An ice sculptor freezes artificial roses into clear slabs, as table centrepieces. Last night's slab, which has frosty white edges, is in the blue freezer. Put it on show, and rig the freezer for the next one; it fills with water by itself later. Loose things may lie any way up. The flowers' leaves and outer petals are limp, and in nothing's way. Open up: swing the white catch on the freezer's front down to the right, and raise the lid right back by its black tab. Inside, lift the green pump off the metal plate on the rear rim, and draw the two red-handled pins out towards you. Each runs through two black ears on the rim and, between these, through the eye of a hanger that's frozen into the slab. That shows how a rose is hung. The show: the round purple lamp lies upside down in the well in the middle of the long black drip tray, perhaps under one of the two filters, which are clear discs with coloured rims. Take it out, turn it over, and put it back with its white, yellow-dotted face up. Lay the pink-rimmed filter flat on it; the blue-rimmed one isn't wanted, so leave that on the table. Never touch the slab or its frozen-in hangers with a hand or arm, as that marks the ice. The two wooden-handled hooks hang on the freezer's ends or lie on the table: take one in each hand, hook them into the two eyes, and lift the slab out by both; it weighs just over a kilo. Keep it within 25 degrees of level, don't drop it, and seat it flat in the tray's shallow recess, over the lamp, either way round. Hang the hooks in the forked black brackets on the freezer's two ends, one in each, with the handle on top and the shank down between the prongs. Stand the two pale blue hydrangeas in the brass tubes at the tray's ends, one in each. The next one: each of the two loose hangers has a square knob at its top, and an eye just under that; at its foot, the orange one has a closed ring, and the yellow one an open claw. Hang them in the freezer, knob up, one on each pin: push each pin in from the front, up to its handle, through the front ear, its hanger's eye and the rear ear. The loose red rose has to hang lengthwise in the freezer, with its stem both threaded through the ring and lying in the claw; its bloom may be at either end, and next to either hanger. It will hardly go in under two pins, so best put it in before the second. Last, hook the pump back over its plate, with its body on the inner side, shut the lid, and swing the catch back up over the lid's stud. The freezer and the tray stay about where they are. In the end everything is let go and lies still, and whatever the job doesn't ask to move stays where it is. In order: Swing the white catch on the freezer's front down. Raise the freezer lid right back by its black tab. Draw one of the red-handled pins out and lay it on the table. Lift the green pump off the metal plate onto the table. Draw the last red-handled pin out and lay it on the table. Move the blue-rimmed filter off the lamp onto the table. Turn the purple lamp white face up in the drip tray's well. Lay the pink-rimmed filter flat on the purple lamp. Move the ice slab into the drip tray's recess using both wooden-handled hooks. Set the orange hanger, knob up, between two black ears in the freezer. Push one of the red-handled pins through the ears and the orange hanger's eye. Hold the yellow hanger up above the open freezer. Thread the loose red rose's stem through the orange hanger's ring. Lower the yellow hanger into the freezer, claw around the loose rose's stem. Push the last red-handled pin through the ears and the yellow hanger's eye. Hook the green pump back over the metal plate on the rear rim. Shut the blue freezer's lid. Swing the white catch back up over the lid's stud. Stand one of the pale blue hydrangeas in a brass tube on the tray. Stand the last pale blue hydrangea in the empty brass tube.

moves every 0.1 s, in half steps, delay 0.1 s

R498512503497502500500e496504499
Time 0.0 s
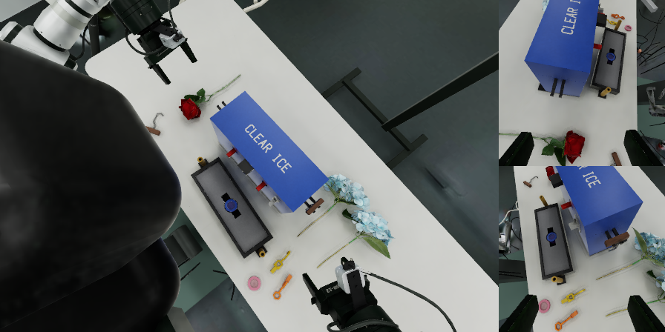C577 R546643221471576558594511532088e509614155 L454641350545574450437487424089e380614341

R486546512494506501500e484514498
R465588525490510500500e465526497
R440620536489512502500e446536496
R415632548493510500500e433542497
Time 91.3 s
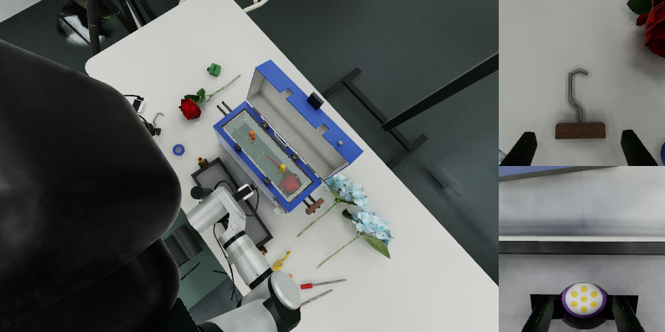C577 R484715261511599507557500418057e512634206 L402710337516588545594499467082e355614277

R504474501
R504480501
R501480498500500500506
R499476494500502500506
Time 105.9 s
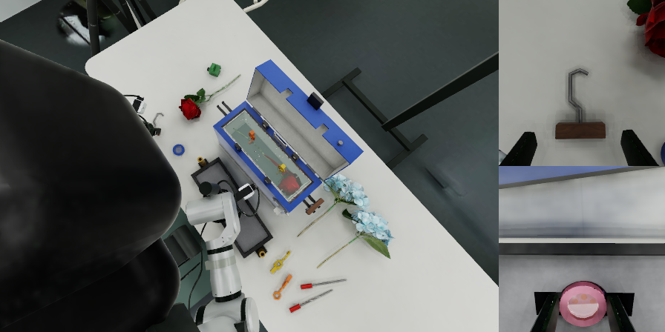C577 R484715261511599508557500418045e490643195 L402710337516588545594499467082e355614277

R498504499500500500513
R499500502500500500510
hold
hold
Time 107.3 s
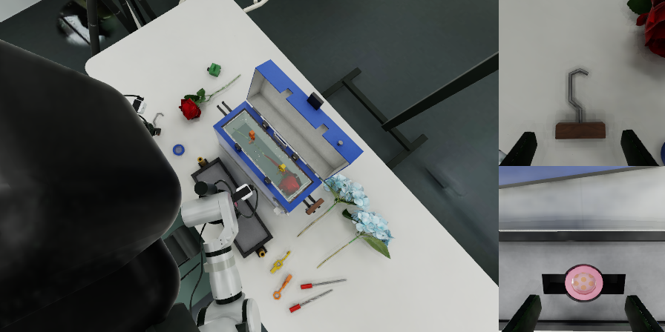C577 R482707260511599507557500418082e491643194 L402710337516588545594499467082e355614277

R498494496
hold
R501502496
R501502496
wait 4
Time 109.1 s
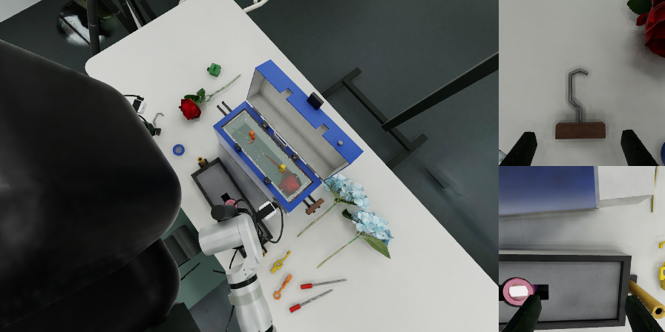C577 R509694241526597505559488420082e510629177 L402710337516588545594499467082e355614277

R591422434495492479500e564414447
R572428443493492483500e549420459
R553440457493494485500e535436471
R532462476497496490500e520460482
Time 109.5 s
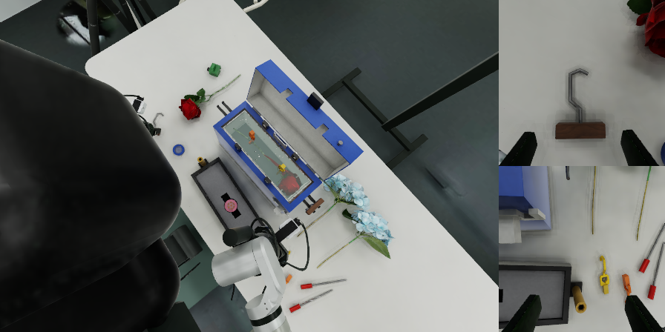C577 R523680229537593502561478424082e521615168 L402710337516588545594499467082e355614277

R514484490e507482493
R504494501
hold
hold
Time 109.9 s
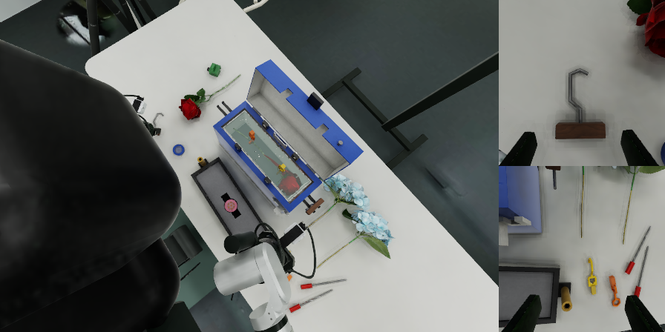C577 R525678228538592502561477424082e522612167 L402710337516588545594499467082e355614277

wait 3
R504502501e502500501
R514506498497506500500e502502504
R531512495494512501500e503504510
R544518497493518503500e505508513
R552520495493524503500e504508518
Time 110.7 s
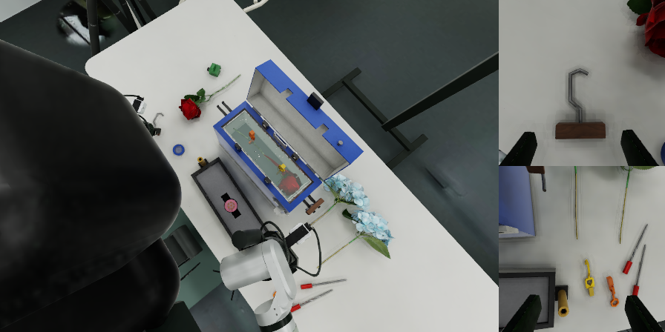C577 R528680227537593498557475421082e523612168 L402710337516588545594499467082e355614277

R560520496492532504500e507510522
R565520495494538508500e507512525
R567518496496542512500e508510527
R561516497498548516500e508510530
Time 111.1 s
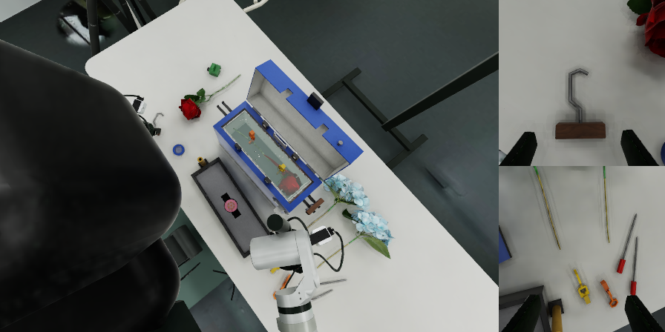C577 R542685225528595483535474410082e524614173 L402710337516588545594499467082e355614277

R555512502502552521500e509512533
R547508509507554525500e509510536
R537504517511556530500e509510536
R528500527517558534500e508510537
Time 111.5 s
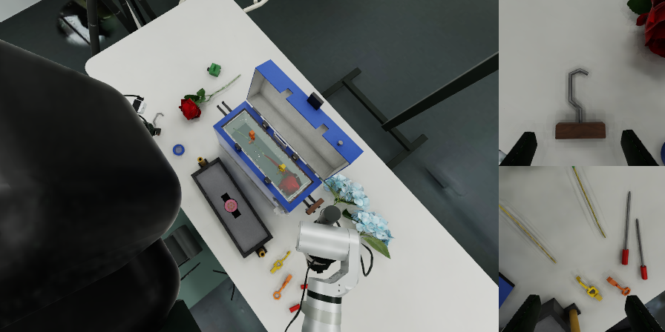C577 R550687227502598481502480402082e526616180 L402710337516588545594499467082e355614277

R518494537522558538500e508508537
R512488545526556540500e509506536
R506482553528554540500e506506536
R504476560533552540500e506504533
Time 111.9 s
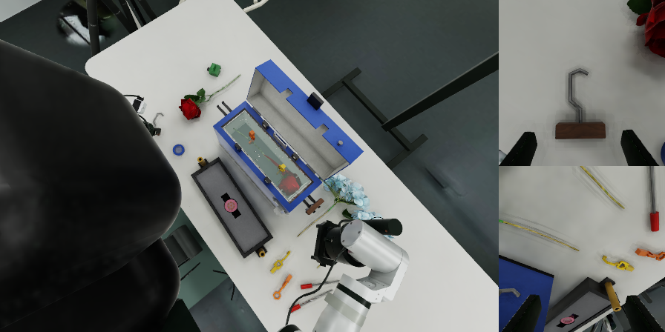C577 R553685235470595504466493406082e528618187 L402710337516588545594499467082e355614277

R500472562534550541500e504504532
R503468561533544540500e505502531
R504466560532540538500e505502531
R506464553530534531500e504502525
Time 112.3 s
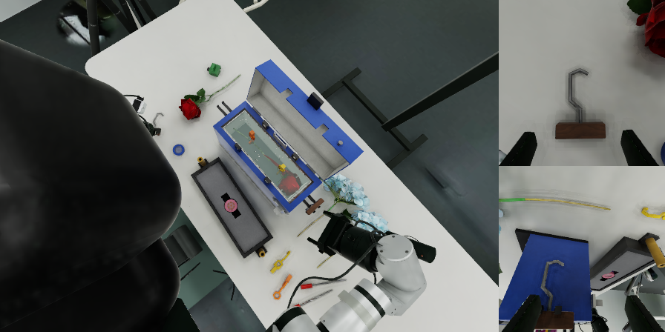C577 R553679246453581534441500419082e528618192 L402710337516588545594499467082e355614277

R506468543526530528500e501502520
R505474535523524523500e502500518
R504480525516516516500e502500514
R504488515509510509500e501498508
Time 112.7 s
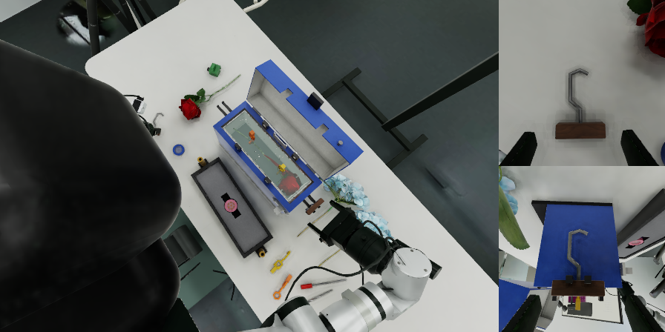C577 R554672255448563558426501433082e529619196 L402710337516588545594499467082e355614277

R503496507504504505500e501498506
hold
hold
hold
